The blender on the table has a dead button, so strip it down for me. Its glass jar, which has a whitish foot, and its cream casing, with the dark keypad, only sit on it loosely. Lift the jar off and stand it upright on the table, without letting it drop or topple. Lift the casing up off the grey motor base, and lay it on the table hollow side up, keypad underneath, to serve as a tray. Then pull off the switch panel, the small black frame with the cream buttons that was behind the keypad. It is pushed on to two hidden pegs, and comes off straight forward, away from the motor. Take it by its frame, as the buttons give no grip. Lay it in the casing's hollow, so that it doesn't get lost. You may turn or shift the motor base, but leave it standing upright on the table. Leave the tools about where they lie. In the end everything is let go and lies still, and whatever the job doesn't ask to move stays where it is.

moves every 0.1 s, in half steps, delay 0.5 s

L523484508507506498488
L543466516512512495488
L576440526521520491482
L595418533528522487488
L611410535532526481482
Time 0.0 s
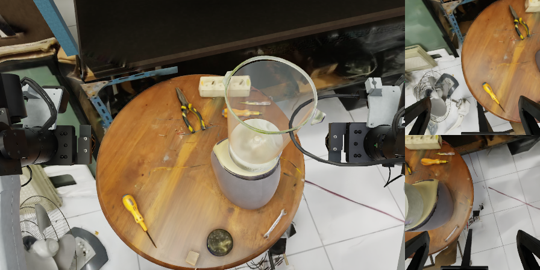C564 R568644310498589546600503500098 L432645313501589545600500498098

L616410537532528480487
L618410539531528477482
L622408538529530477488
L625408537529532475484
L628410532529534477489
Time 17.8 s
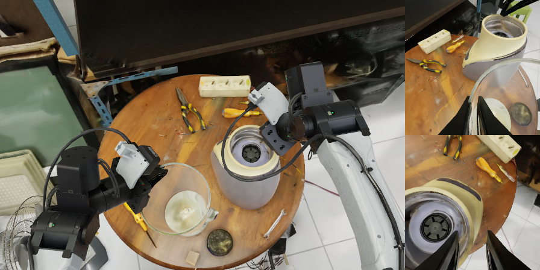C564 R535669327477590537574491567032 L479666307568553551564491424009

R503498505 L491502510502494509500
R503500503 L489502510504494509500
L489500510504494509500
L492500508504496507500
L492500508502496507500
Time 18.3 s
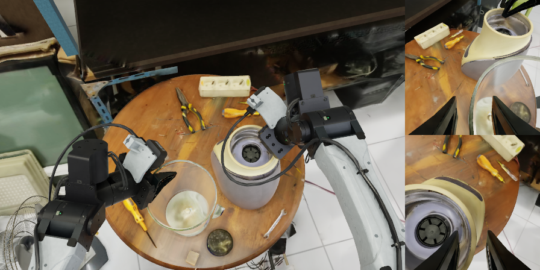C564 R534671327476589538574491567032 L480668308566556549565488425040

L492498506
L481482493
L474468483
L474460474
L479456472503504497500
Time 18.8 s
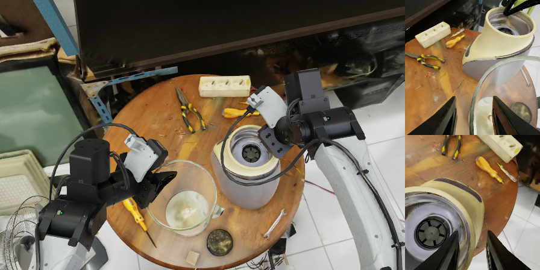C564 R534671328476589539574491566032 L480668309564558550567490426041

L491458471504508493500
L498456475504510491500
L504456478505510489500
L507458483507510489500
L508460484507510489500
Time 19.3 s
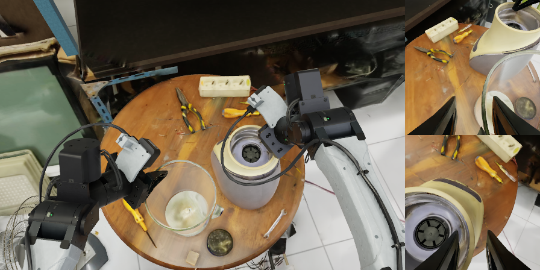C564 R535671328477589539575491566032 L473666307558562553570493429041

L508460486507510489500
L506458485509510488500
L506458487509508488500
L509462488509508488500
L515464491509510488500
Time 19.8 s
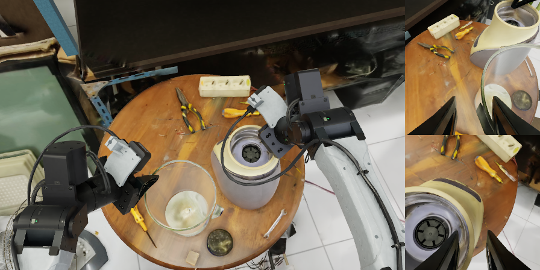C564 R535671328477589539575490566032 L471663305558563551570493429041

L516466494509510488500
L516468496509508488500
L515468498509508488500
L515468498509508488500
L513470499509506490500
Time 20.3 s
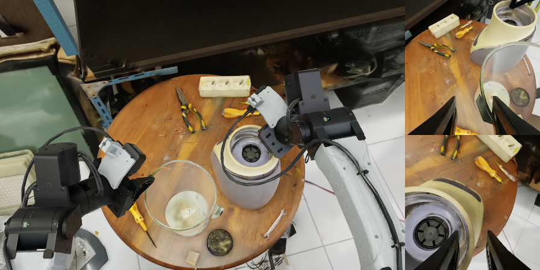C564 R535671328477589539575490566032 L469661303558563551570493429041

L511478499506504493500
L508486500503502495500
L503494503
hold
hold
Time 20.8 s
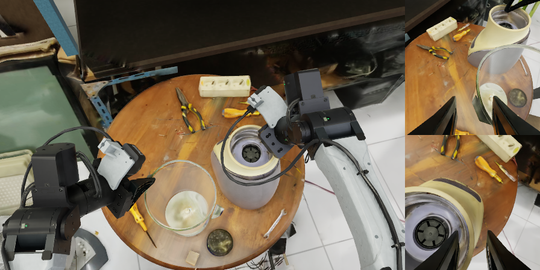C564 R535671328477589539575490566032 L470659302562560551568492427041

hold
hold
hold
R500500500500500500468
R500500500500500500468
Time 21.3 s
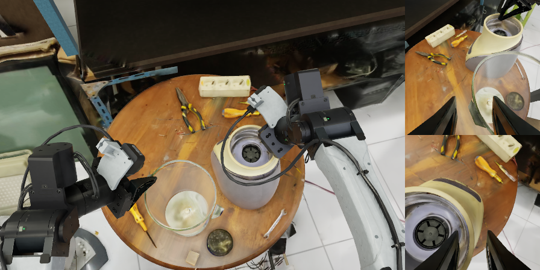C564 R535671328477589539575490566032 L471657302564558551567492426041

R500500500500500500488
hold
hold
hold
hold
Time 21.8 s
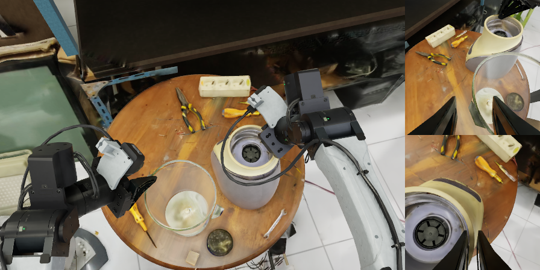C564 R535671328477589540575490565004 L471657302564558551567492426041

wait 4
R499480498 L508490508495498497500
R498460499 L516480519488494491500
R507444512498508506497 L525464529482490483500
R517436529499516512497 L532458535475486479500
R529450553498528522497 L537452541470482473500
R541464565495536528497 L540446546466478470500
R543470571496540532497 L542442544465476468500
R540466577499540535497 L542442544465476468500
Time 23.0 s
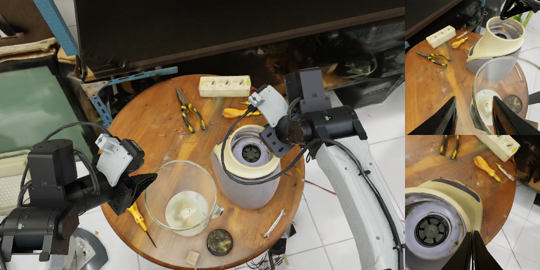C564 R535667327477589540575490565004 L473654305564557550568487428041

R524470558501530529497 L529462530471480476500
R525468562502530532497 L531462531469480475500
R528466567501532535497 L534458534465478474500
R531464577504536540497 L545448541462478471500
R532466575503538544497 L546450539458476470500
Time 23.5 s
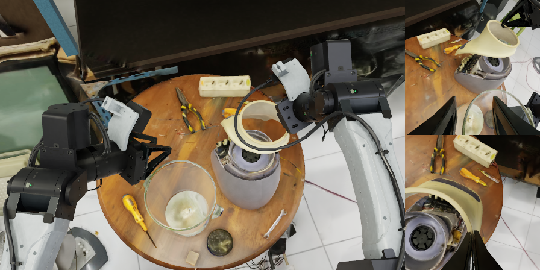C564 R543660338474586543588502548004 L481645314569556546571461441041

R517470562504538547497 L547458535454476471500
R506468562506536547497 L545460533452476471500
R498468555508534550497 L547466533453478473500
R494472552510534550497 L545472533453480475500
R490478547509534552497 L550480532456482478500
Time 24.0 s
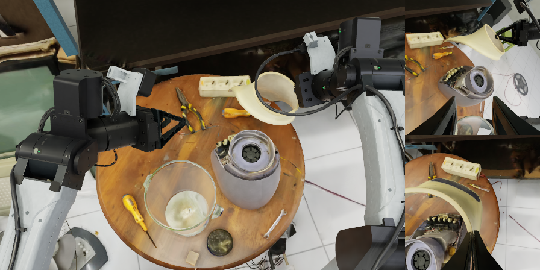C564 R551655349469582549594519527004 L488635323573553544569440458041

R484484537507532553497 L551486532458484479500
R477472525510530554497 L558498532459488481500
R473454518515530554497 L561504535461490483500
R466444510517528554497 L558514532468492487500
R463444507519528555497 L555520525475494491500
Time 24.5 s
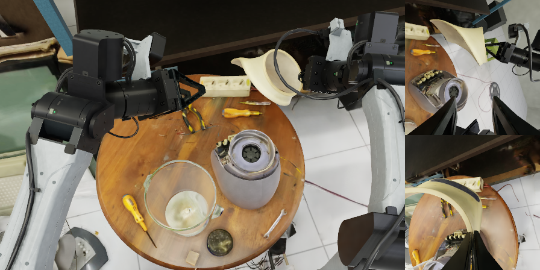C564 R551655355460573555589544505004 L498626332576550541560422483041

R457454499517528554497 L534518513485496496500
R453460492515528554497 L518504509495498497500
R446458486515526552497 L506496508
R445456481518526550497 L505494505
R448454478520526549497 L503496505
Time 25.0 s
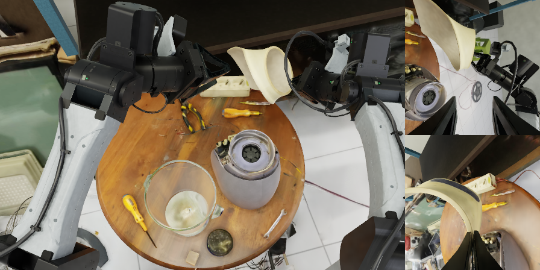C564 R547658354452563561571569485004 L509627338579551534553415503041

R450456477521528547497 L503496505
R458456479522528543497 L503498503
R465456483523526539497
R482450499523522529497
R486446505524520525497
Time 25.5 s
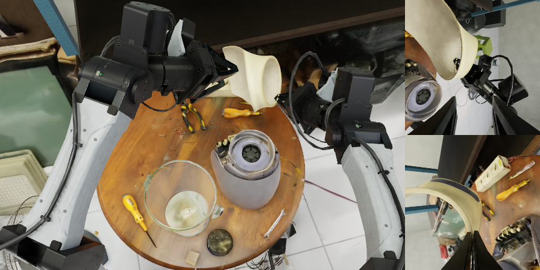C564 R538662344447551567544585471004 L511628339579551533552415507041

R488446505523518523497
R486452498523516521497
R489454501522512518497
R494454507521512514497
R496452509522510512497
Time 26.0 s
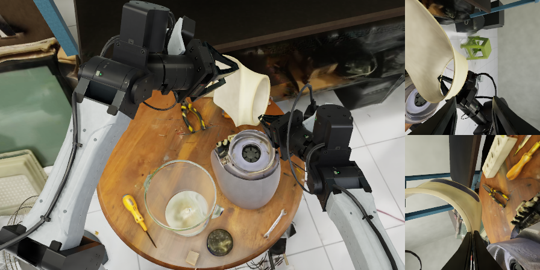C564 R530665336446540574522591466004 L511627339580550534551414505041

R492452506522510512497
R493454504522508512497
R493456502522508512497
R496456507522508510497
R497452510523508508497
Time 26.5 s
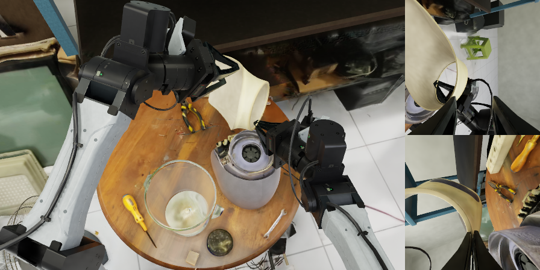C564 R528666332447535577511593465004 L511627339580550534551414505041

R500450515521506506497
R502448517522506504497
R502450517522506502497
R502452517522506502497
R500454515520504501497
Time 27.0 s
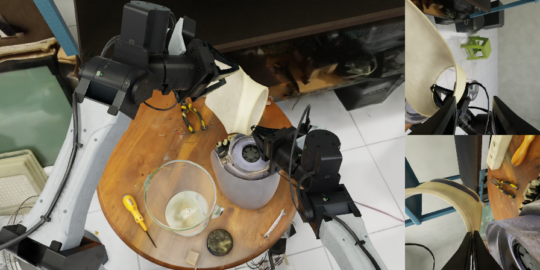C564 R526666330446532578506594465004 L511627339580550534551414505041

R499462510516502502497
R500472508512502501497
R498480506508500500497
R499488504
R499492502
